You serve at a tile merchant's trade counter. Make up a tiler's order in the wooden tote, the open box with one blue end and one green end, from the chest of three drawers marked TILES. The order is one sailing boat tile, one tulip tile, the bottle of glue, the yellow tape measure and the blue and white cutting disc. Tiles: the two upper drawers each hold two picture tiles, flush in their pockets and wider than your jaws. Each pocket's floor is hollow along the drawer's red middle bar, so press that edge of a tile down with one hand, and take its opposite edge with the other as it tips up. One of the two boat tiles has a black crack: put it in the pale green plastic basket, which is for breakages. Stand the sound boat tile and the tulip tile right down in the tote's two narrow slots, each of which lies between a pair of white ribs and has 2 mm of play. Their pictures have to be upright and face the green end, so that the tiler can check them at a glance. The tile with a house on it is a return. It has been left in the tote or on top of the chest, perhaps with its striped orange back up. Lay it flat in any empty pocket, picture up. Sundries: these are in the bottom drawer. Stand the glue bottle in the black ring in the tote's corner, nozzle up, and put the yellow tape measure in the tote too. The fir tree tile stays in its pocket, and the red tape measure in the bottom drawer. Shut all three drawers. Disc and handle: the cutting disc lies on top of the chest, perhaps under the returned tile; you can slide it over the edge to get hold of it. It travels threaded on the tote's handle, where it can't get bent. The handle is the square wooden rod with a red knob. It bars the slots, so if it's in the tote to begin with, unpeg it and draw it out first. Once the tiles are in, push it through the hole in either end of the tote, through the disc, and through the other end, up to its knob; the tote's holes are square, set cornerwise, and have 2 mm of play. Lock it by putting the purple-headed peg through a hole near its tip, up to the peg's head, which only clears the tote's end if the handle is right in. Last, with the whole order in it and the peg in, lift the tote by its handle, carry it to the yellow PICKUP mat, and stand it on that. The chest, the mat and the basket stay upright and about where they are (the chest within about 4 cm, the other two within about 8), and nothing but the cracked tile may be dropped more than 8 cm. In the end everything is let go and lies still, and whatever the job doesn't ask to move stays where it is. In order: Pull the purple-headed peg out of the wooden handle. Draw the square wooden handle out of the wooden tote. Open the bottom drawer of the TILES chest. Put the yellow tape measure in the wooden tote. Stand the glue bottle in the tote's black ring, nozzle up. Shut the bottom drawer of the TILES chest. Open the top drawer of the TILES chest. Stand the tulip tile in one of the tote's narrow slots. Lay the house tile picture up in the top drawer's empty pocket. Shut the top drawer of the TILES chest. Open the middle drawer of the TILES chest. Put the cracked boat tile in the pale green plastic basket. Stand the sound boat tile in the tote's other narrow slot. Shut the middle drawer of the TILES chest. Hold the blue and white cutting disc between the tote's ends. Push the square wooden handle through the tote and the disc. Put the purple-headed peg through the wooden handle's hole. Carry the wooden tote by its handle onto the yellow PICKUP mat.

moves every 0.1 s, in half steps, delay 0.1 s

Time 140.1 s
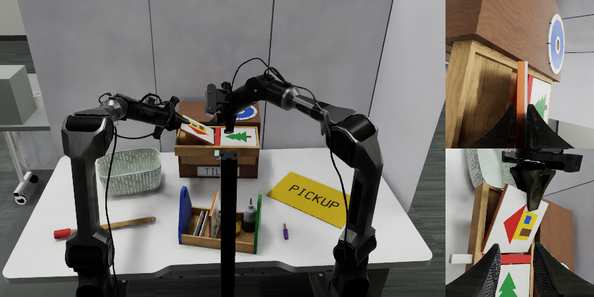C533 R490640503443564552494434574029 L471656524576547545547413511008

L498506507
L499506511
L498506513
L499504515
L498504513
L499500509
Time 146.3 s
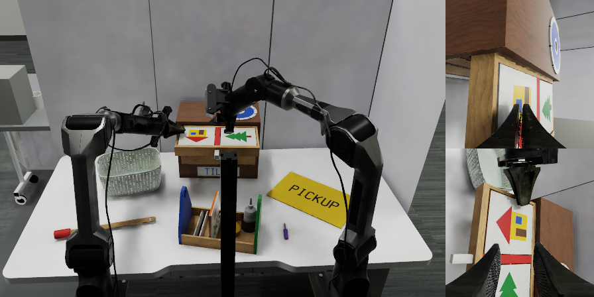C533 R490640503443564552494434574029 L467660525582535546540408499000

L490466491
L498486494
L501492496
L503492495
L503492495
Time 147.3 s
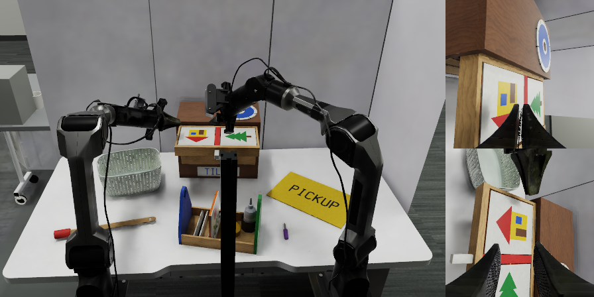C533 R490640503443564552494434574029 L464655524582535546541409498000

hold
R530502500492504507500 L514492487500498513500
R559502499482508517500 L530486475500498525500
R563502498482508517500 L531488475499496528500
R570498493480508522500 L530494475500494532540
R575498491479510524500 L526496476501490535540
R564500489482508521500 L520496483504490530529
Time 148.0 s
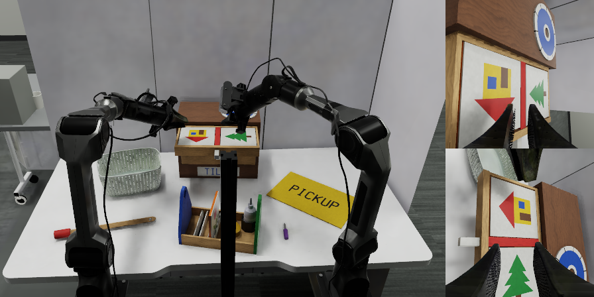C533 R501641504441564549504442581029 L471652517576548545555416497020

R566502488480510522500 L518498483505490532509
R573504486479510524500 L517502482506490536500
R561504486482508521500 L514502485506490530500
R562504483483510525496 L519504481508490531500
R570506483482512527500 L524508477510490535500
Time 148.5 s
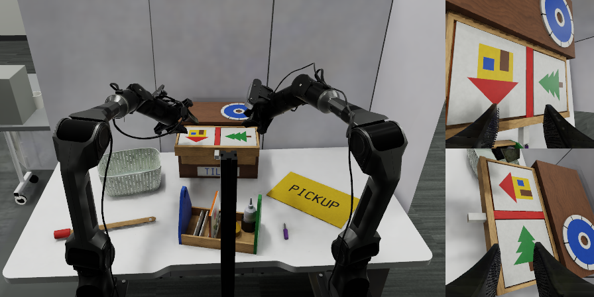C533 R515642503436561546520455587029 L476651511561563548573431498039

R557504483484508522500 L519508481508492529500
R532500487492504513500 L525512475511492532500
R509496489498500507500 L535512467514494535500
R501496491 L545510457520494540500
R499496492 L547510457522494541500
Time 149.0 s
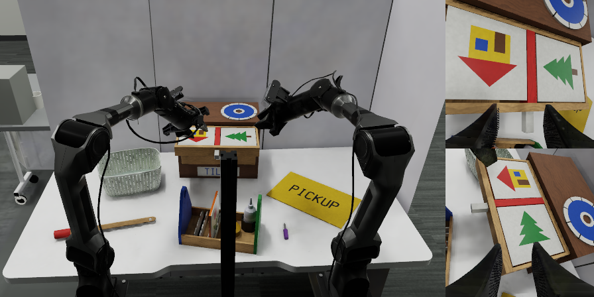C533 R524643501432558545529465589026 L483653504543573554587452496039

R499496492 L544518462524492540500
R499496492 L541526465526492540500
R500498494 L533546472524490540500
L529562480522488541500
L521570493521488537500
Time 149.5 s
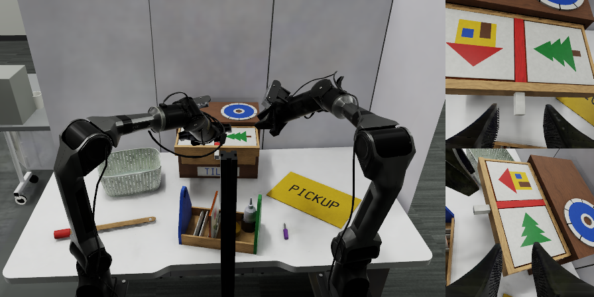C533 R524642501431557545529465589026 L492656495519571568598479494039

L515570501520490535500
L508564518515492525500
L505558528510496518500
L502548544506498511500
L500542557503500508500
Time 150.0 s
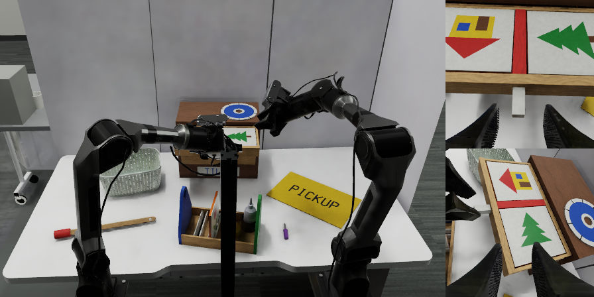C533 R524643500431557545529465589026 L495667497503564576600497498039

L502530575
L508520586
L509514571
L508512573
L508512580
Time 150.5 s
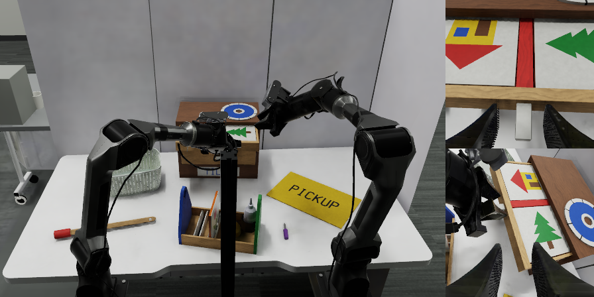C533 R524643500431557545529465589026 L494670511500563577600500500039

L510512579
L509512582
L510512585499506498500
L510512573
L509512569
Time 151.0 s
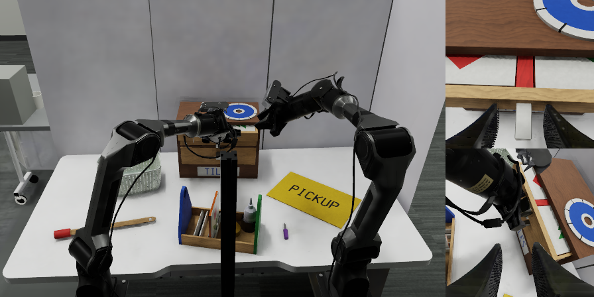C533 R524643500431557545529465589026 L495670526500564577600500500039

L509512564
L509512558502504499500
L508512550
L505512532
L505512520
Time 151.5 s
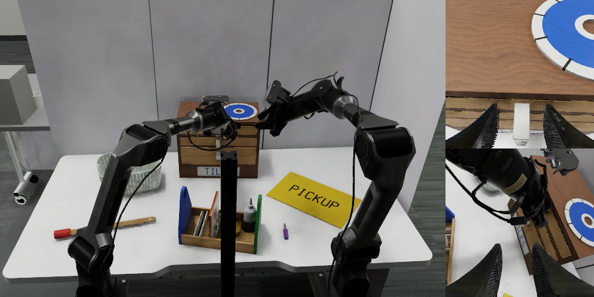C533 R524643500431557545529465589026 L495670536500564577600500500039

L505502496
L504494469
L505496452499504498500
L506496443497504497500
L511516458493504498500
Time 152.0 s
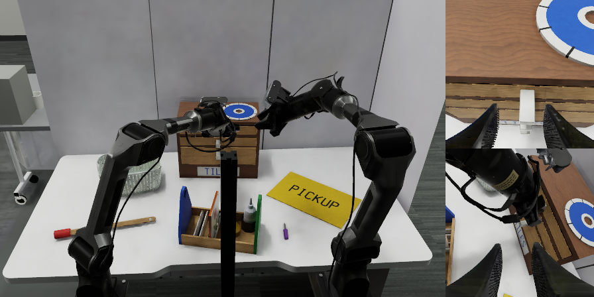C533 R524643500431557545529465589026 L494669532500565576600500500039

L509536476489504499500
L507554502489502499500
L506564517489502499500
L506566530492504501500
L507560538
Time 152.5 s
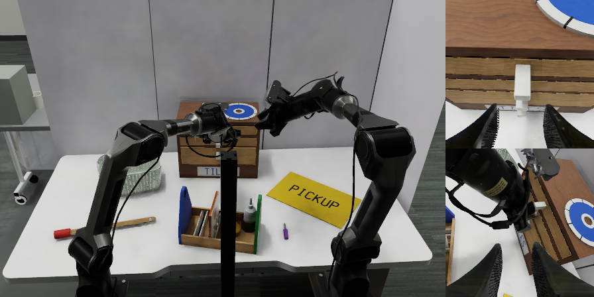C533 R524643500431557545529465589026 L495675529500569572600500500039

L508546537
L509540533
L510528522
L508520512
L508514506499502498470
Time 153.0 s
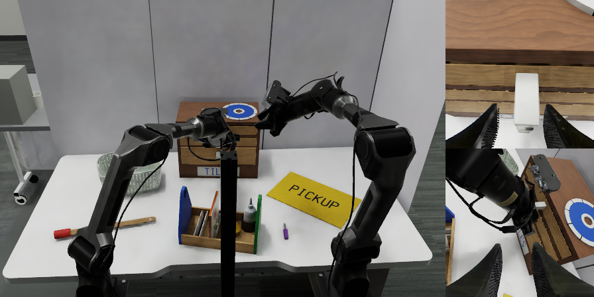C533 R524643500431557545529465589026 L494682534500570571600500500039

L508512506499502498470
L508512504499502498483
L503512503499502498495
L503512503499502498495
L503512503500502500495
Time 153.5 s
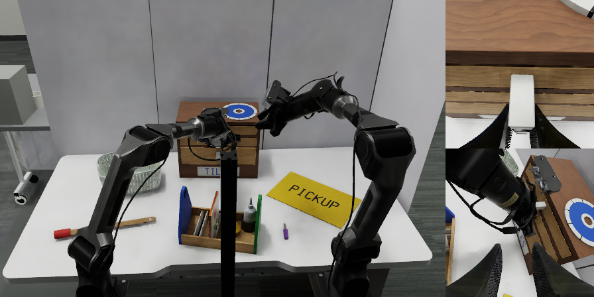C533 R524643500431557545529465589026 L495682535501570571600500499014

L505512503500502500504
L505512503
L505512471
L505512441
L502514425497500499500
L501516409
L501514403494500502500
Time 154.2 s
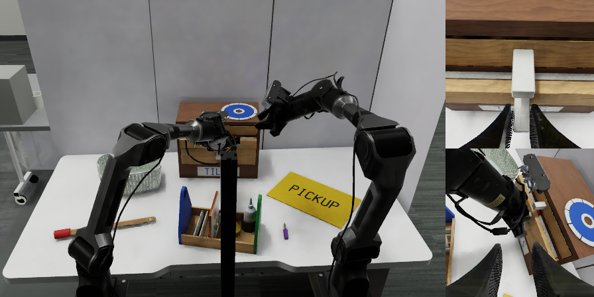C533 R524643500431557545529465589026 L495682529502569573600498498014

L501514404494500502500
L501514403494500502500
L499514399
L500514411
L500512418
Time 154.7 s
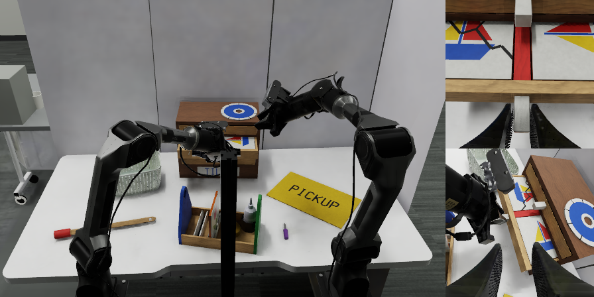C533 R524643500431557545529465589026 L495682512503569572600498498014

L501512422
L500512426
L499512435
L499512454
L500512468
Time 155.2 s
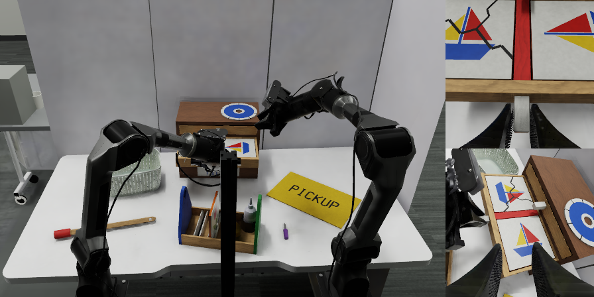C533 R524643500431557545529465589026 L495682501503569572600498498014

L501512477497498503526
L501512478497498503526
L499506485497498503516
L492496503
L490494508
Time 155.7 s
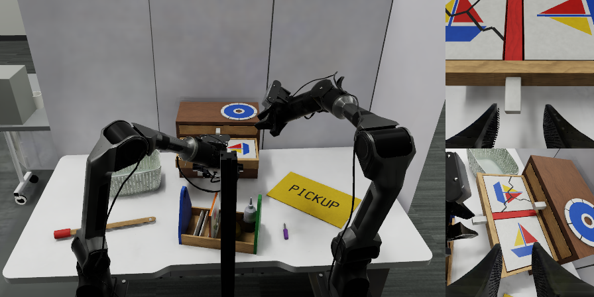C533 R524643500431557545529465589026 L497684497503571570600498497039

L492492509
L494492508
L497484497
L500478487
L502476482
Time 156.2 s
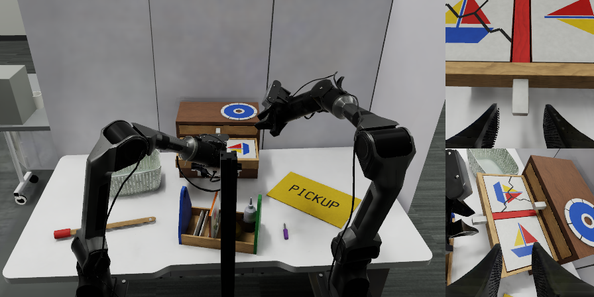C533 R524643500431557545529465589026 L495684497501571570600500499039

L503478484
L504478486
L503480484
L502480482
L502480482
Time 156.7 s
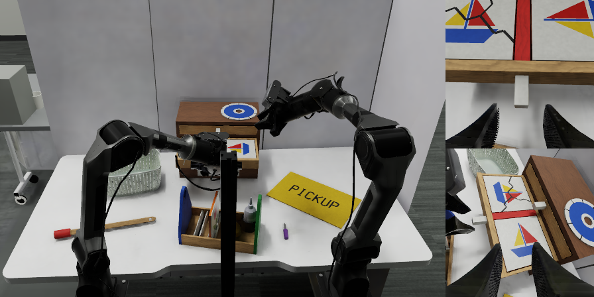C533 R524643500431557545529465589026 L495681495501571571600500499039

L502482482
L501486485
L502490489
L501492491
L502494493
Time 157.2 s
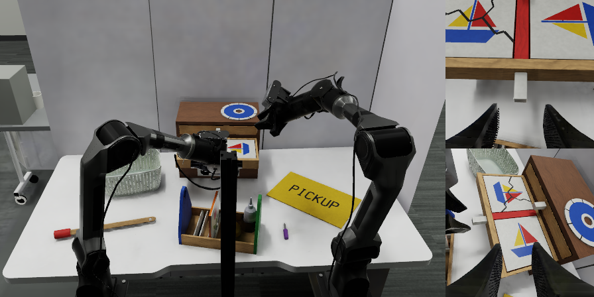C533 R524643500431557545529465589026 L495679493501571571600500499039

L503494495
L503494495
L503494495
L501496496
hold
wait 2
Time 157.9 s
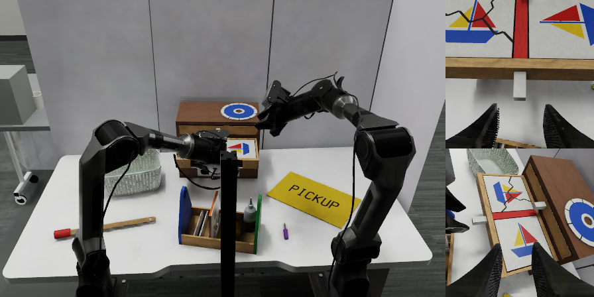C533 R524643500431557545529465589026 L495678492501570571600499499039

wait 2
R481510519489512499500 L490474508493504485500
R462520536478522499500 L477450514485506474500
R446530552472532497500 L466432524479508463500
R443538562470538498500 L465428527480510458500
R463528546480528496500 L482448521487508468500
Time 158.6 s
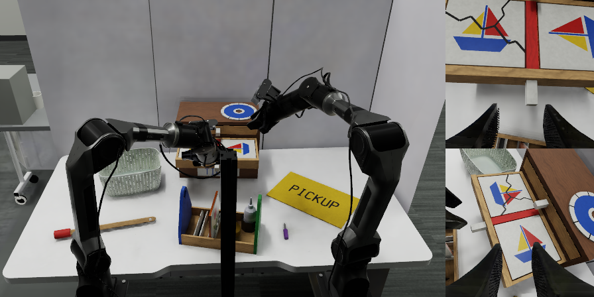C533 R518646504436563544538475589026 L490671494511576564599487498039

R460528545482530498500 L479452526489508468500
R452532546482532498500 L471454533488506464500
R460524539487526498500 L478460529492504471500
R458532539485528499474 L472462535494502468483
R449536543483532499474 L460466543492502465483
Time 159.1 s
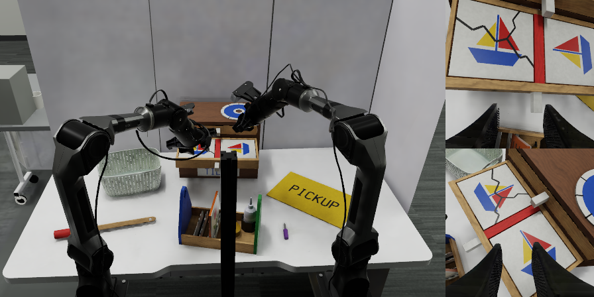C533 R509652511447572546555488583019 L483664498529579553594467498035

R458528533487526500489 L465470539497502472491
R456536532487528498500 L461472541497500467500
R450540532486532496500 L452476544497500465500
R458532525489526498500 L460480537499500471500
R455540524489530498500 L461488541500500468500
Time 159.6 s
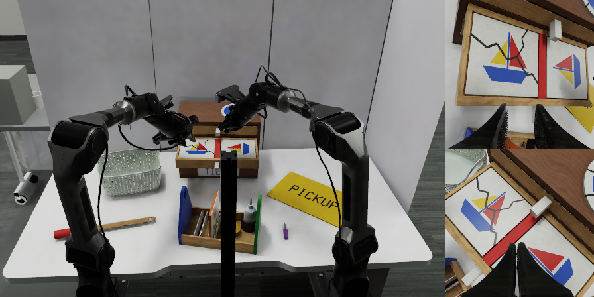C533 R500660517457577547570496571000 L473660505546574549585447501023

R450546526488534496500 L458500546498502463500
R461534522491528499500 L467504539499502471500
R463544517493526498500 L471514539497504467500
R465552516493524498500 L476524542498506463500
R472558516495522497500 L481538549498508456500
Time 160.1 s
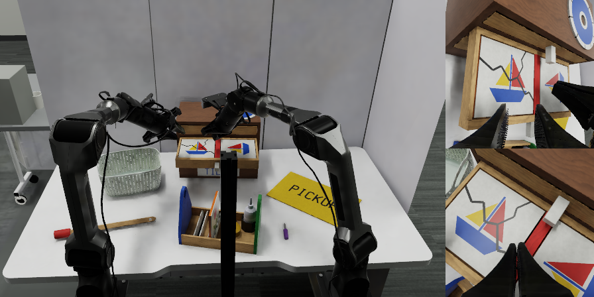C533 R492668520467582547583500556000 L466659512562562548571429501023

R479562511497514497500 L487546549499508454500
R488552508501506497500 L495552546499506454500
R491540510 L496552546502504455500
R492536507 L498534532502502470500
R492534507 L498516518502500482500
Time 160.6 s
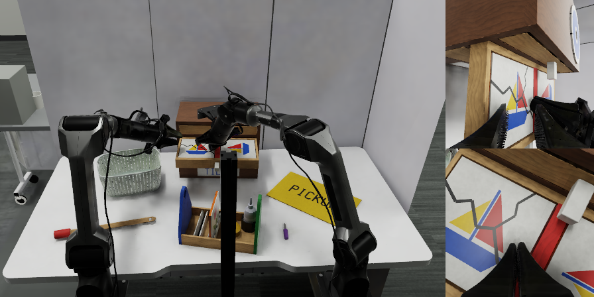C533 R489678521472584547587501549000 L464668521579541545546411499023

R493528504 L496504508502500493500
R493520504 L496502506
R493516504 L506510511
R495514504 L517514518
R494514502 L514510516
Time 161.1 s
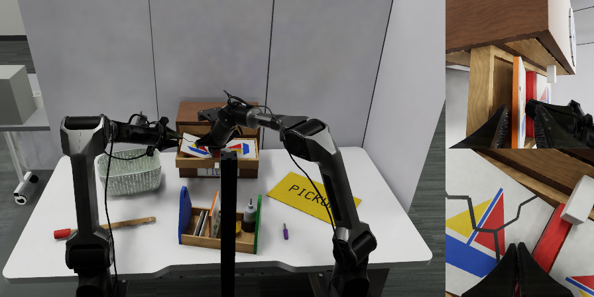C533 R489680522472583548587501549000 L465670522581537544542409499023

R494516502 L518508517
R496514501 L519506519
R498512501 L518508521
R497512499 L512506517
R497510499 L510506516
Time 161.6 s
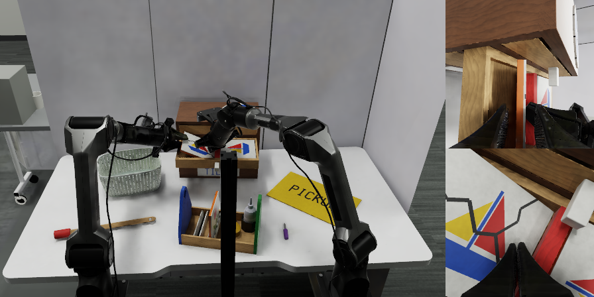C533 R489680522472582550587500549000 L468672524582537544542409499023

R497510499 L510506518
R497510499 L513506519
R497510499 L513506519
R497508499 L510506516
R497508499 L504504513
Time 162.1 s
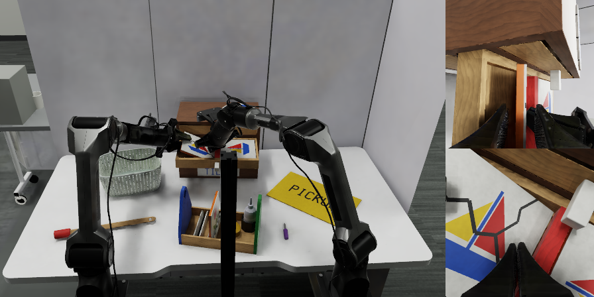C533 R489680522472582550587500549000 L471673525582537544542409499023

R497508499 L502502512
R499508498 L501500510
R499510498 L501500510
R497510499 L500502506
R497510499 L499502504
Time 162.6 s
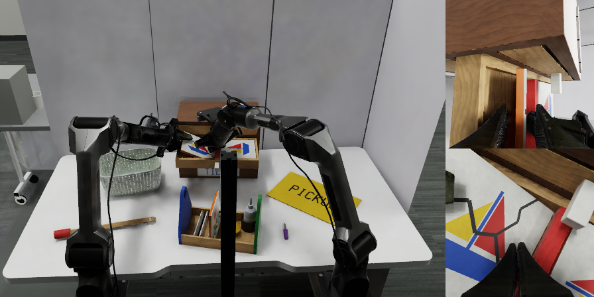C533 R489680522472582550587500549000 L471673527582537545542409499023

R497508499
R497508499
R497510497
R497510499
R497508499 L500500500499500498477
R499508498 L500500500499500498477
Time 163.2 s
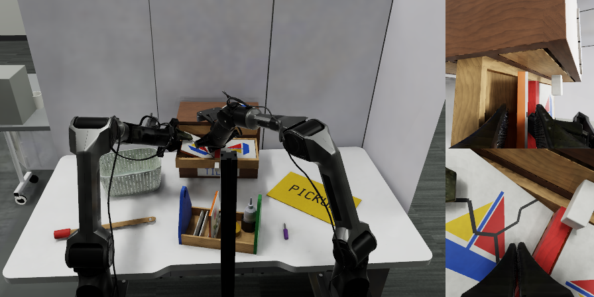C533 R489680522472582550587500549000 L471673527581537545542409499016

R497508499 L500500500499500498491
R499510496 L499500498500500500493
R499510496 L499500498500500500493
R497510497 L499500498500500500493
R499510496
R499510496
R500486494
R501464491
R504444488 L495490497
R506424487 L489480498
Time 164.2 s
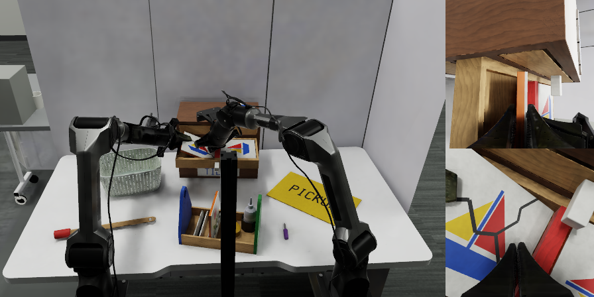C533 R489680522473583549587499549000 L471673527581536545541409499008

R507406489 L485470499
R507396489 L484460497
R506412492504500505500 L482452498
R504432494504500507500 L484448495
R504450494504500507500 L473448496504502501493
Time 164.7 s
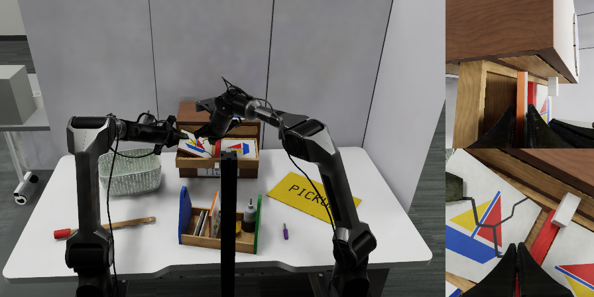C533 R489671521475584548587498549000 L469671527581538545542409500008

R505458496504500505500 L463450496505502503493
R503458497504500505500 L453454497506502504493
R503458497504500505500 L450456496504502507493
R501462497504498505500 L449458494504502507493
R501474497 L449460492504500507493
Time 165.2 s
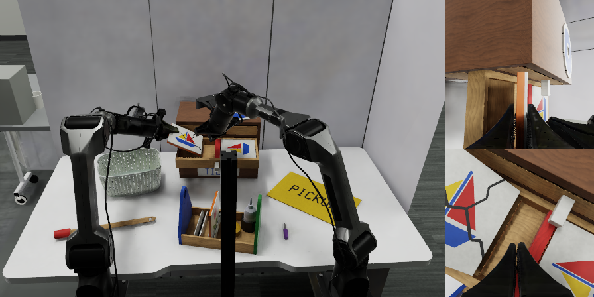C533 R489668520474584548587499549000 L460665527580539546545411498008

R502488499 L446462489505500509493
L443462488504500511493
L440464486502498512493
L436468486502496512493
L432480485501494515493
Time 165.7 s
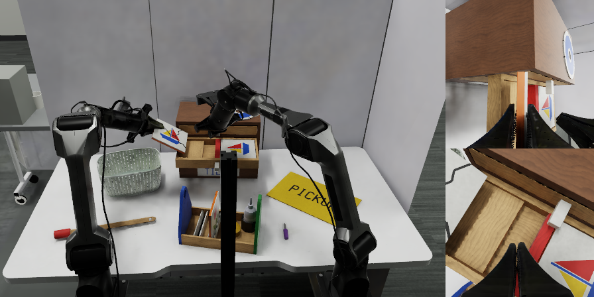C533 R489665520473583549587499550000 L449661526576544548551414497008

L427492485499490517493
L440516491500488519493
L454540496501486521493
L468540511507490521493
L474530522513496521493
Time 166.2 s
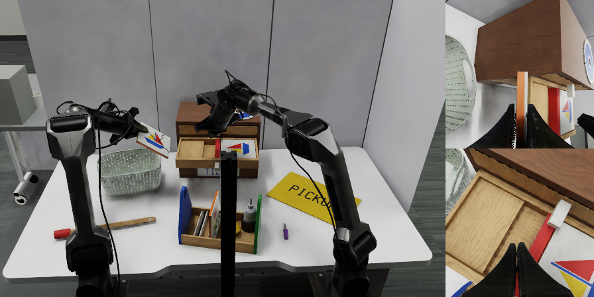C533 R489665520473583549587499550000 L437665524568552553560420501008

L460492526522508522493
L445468525527514525493
L453464518521512518493
L448468509522512520493
L444478504525516525493
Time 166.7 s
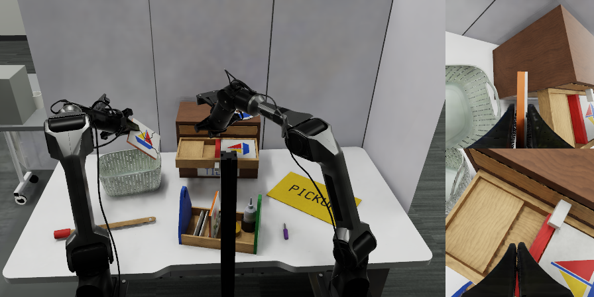C533 R489665520473583549587499550000 L428664529563553557571431487008

L445496506529518530493
L446512508531516534493
L457538510529512535493
L467556513527510535493
L475574513520504527493
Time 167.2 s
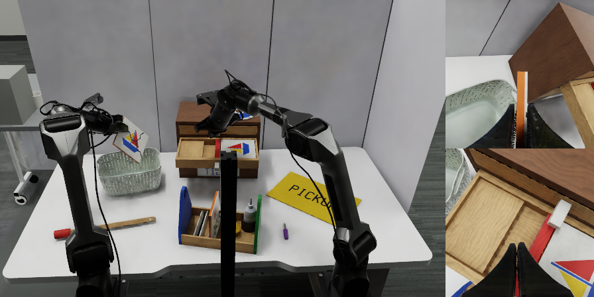C533 R489665520473583549587499550000 L420666529559554560580451465008

L480582511515502518493
L486564509510500511493
L492564507506498504493
L494566506
L496566506
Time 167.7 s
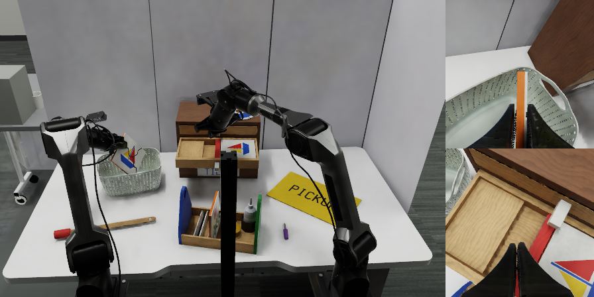C533 R489665520473583549587499550000 L417683530555555563584464459008

R511500507510492492500 L496542506
R523500513522484484500 L496516506
R530498515531478479522 L497498505502498499533
R536492519538476476522 L499494503502498499533
R537488521540474476514 L497494503500498500524
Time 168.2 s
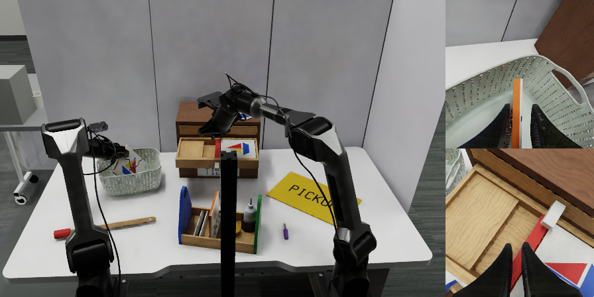C533 R492666520474580554582488556014 L416690531554555564584464460025

R537484521540474476500 L498496501500500500505
R534482518537474479500 L490472489
R530482515533476480500 L482446477
R523484513528480484500 L480436471
R525482513530478483500 L496430470495504504500
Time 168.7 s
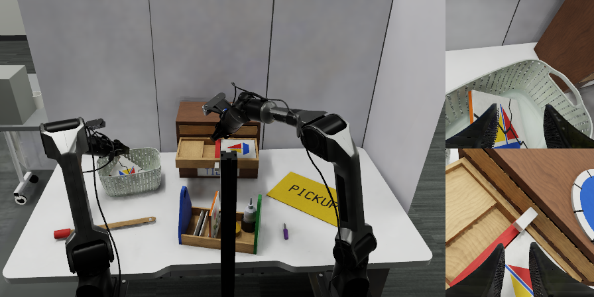C533 R499664524474570567568464564021 L415685529554554564584464460039

R529482511534476482500 L516428473492506507500
R530482509534474482500 L545438485489510512500
R527482506530474483500 L572452495487512513500
R524484502526476485500 L582466500486512513500
R522488501523478486500 L581474502486510515500
